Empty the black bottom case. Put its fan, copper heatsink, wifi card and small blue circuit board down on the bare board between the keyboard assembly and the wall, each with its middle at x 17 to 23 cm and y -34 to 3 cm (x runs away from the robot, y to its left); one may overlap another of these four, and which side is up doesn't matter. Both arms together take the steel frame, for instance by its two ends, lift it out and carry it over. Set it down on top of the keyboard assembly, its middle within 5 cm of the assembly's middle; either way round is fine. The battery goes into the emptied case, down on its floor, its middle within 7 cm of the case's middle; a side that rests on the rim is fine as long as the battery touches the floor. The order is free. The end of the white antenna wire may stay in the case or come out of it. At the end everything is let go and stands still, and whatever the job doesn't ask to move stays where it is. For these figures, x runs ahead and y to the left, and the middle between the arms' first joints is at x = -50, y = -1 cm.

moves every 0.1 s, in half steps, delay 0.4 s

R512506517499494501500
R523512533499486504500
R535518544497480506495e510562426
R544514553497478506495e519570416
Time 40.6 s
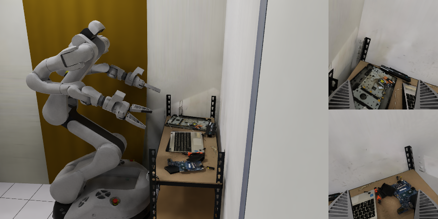C520 R480651628593536491480529407119e327611677 L491652761592538491503468405118e327607762

R544518558497478506495
R544516556497478506500
R544518556497478506495
R544516553497478506500
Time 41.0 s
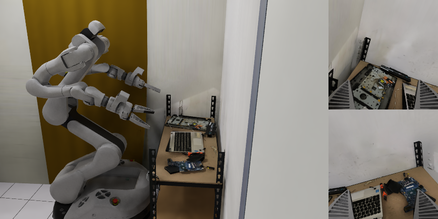C520 R484654635592539500488528405116e329618669 L491652761592538491503468405118e327607762

R542516554497478506500
R545514554497478506500
R544516556497478506494e582552443
R545514554497478506494e584544442
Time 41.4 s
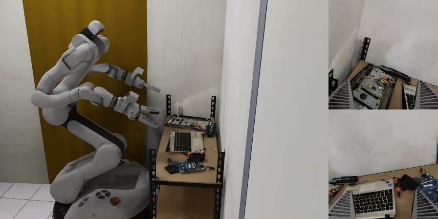C520 R492659647589544513501526403109e339632658 L491652761592538491503468405118e327607762

R542516551497478506494
R542516551497478506500
R542516554497478506500
R541514556497478506500
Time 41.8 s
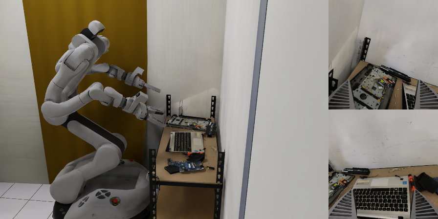C520 R500663658583549526515525404104e354643649 L491652761592538491503468405118e327607762

R541514556497478506494e585510451
R539514554499478504494e584504447
R541516544496478504495
R541514550496478504500
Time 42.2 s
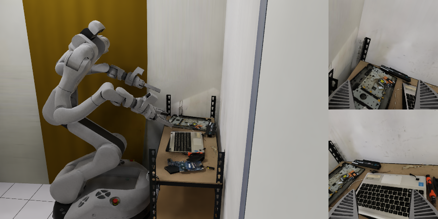C520 R508668669576554537528525407099e372649641 L491652761592538491503468405118e327607762

R541514553494482503495
R539514551493484502500
R541514547492486500495e569486469
R541514544490486499500e569482469
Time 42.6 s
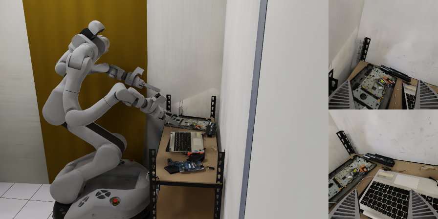C520 R515672681566557548542525413092e388650633 L491652761592538491503468405118e327607762

R543512541489488497500
R543510547489488497500
R545510548490488496494e568480493
R545508548491488497494e568476490
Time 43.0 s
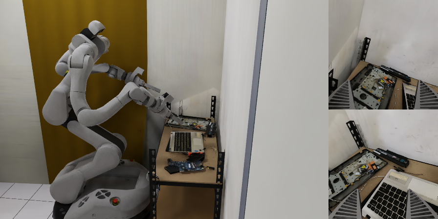C520 R521676694558561554552523418085e402649630 L491652761592538491503468405118e327607762

R545508546491490497495
R544506550491488497500
R541508553491488497500
R544506553491488497500
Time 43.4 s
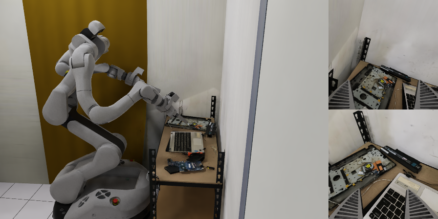C520 R527681705553565555560516422080e414646629 L491652761592538491503468405118e327607762

R541506556493488496494e565468516
R544504556493488496494e565464516
R544504553491488497494
R541502558491488497500
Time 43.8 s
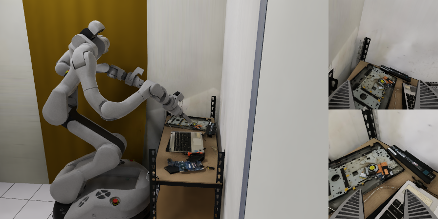C520 R533685716548569555567512427077e427642631 L491652761592538491503468405118e327607762

R541502558491488497500
R538504559494488497500
R529496536497492497500
R525496529497494497494
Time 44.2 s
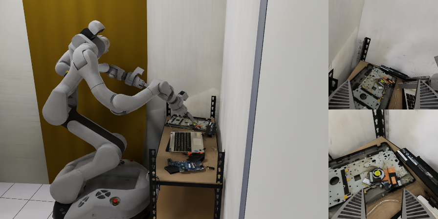C520 R539690728543572555574507433068e438635636 L491652761592538491503468405118e327607762

R522504532494492497494
R521502533496492499500
R520496528497494497500
R517498522
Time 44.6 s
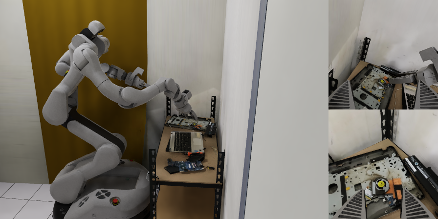C520 R544692737539574555579504438066e446630644 L491652761592538491503468405118e327607762

R513500518499496499500
R509500514
R512496511497498497500
R509500511496496499500
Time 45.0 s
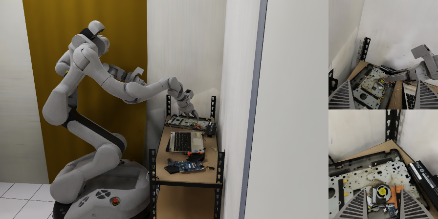C520 R547693743537575554581502442061e450626649 L491652761592538491503468405118e327607762

R509500511
R512496511
R507498510
R504498507
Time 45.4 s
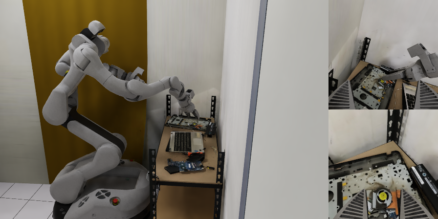C520 R548694745536576554583501444061e452624652 L491652761592538491503468405118e327607762

R503498503
R503498500
R503498500
R503498500
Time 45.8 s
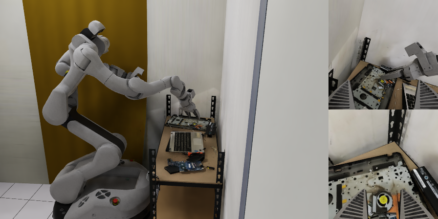C520 R549694747535577554583501444061e453622655 L491652761592538491503468405118e327607762

R503498500
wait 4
R499522499500498500494
R496544499500498500494
R494548497500500500495
R490548499
R492538500
R494528500
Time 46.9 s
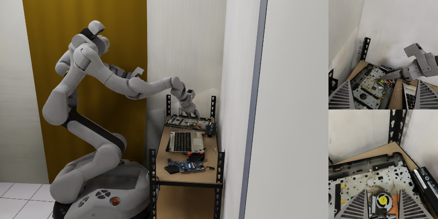C520 R550696747536576554584500445057e453622655 L491652761592538491503468405118e327607762

R496516502
R496508502
R493506502499500501476
R494506500499500501476
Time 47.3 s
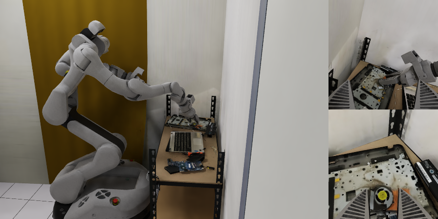C520 R550704747536576554584499445054e451624656 L491652761592538491503468405118e327607762

R496506499499502501492
R497504497500502500495
R497504497500500500495
R497504497500500503495
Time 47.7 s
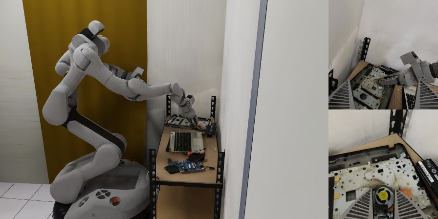C520 R549705747536576554584500445036e451624657 L491652761592538491503468405118e327607762

R499504499500500503505
hold
R499484499
R497466497
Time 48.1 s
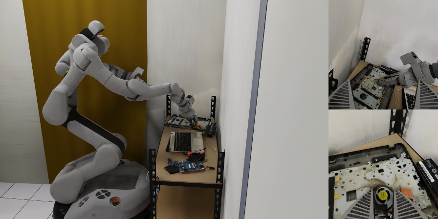C520 R549705748536576554584499445035e451624657 L491652761592538491503468405118e327607762

R501452499
R507446501
R506464503
R506480503
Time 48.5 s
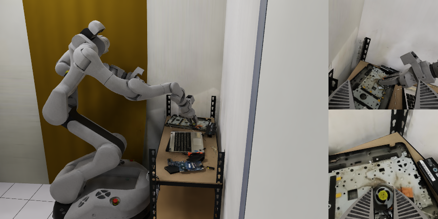C520 R548704747535577554584500445035e451624657 L491652761592538491503468405118e327607762

R504488504
R504488504
R504488504
R504488504
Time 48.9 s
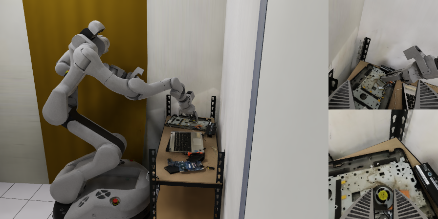C520 R548698747534577553584500445035e452623655 L491652761592538491503468405118e327607762

R504494501
R503496503
hold
hold
hold
